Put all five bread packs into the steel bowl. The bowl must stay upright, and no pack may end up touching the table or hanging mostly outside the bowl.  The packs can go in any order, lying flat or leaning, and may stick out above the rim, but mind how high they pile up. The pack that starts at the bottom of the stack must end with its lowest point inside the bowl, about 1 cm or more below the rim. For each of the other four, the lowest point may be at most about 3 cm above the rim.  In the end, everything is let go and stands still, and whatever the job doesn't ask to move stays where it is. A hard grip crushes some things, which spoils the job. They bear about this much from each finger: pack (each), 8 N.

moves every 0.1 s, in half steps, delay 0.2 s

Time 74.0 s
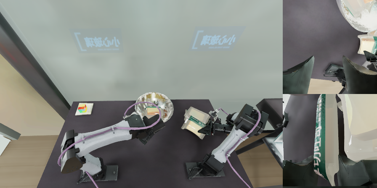C549 R598709345410530532543568559030 L510672322511588546568460561062

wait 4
R497492497
R495484493
R492478490
R490476487
R490484487
R488492487
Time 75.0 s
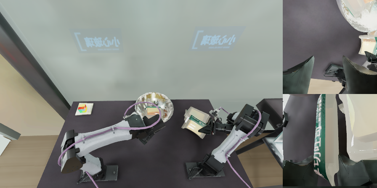C549 R598706345410530532544567560030 L510673322511588546568460561062

R488498487495500504500
R488500486493500505500
R488500487493500505500
R488500487493500505500
R492500490
R495500493
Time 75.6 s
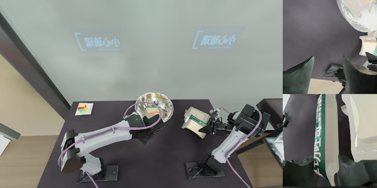C549 R597705345410530532544566560030 L510673322511588546568460561062

R498500496
hold
hold
R495474493
R494446490500498500500
R484434483497484488500
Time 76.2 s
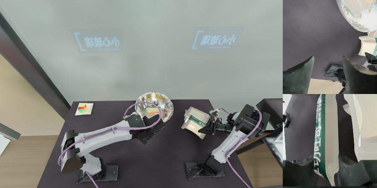C549 R596704343410529531543568559030 L510673322511588546568460561062

R477438481496470476500
R475464482490450454500
R478484488486436439500
R487488499486434424500
R497486510490436413500
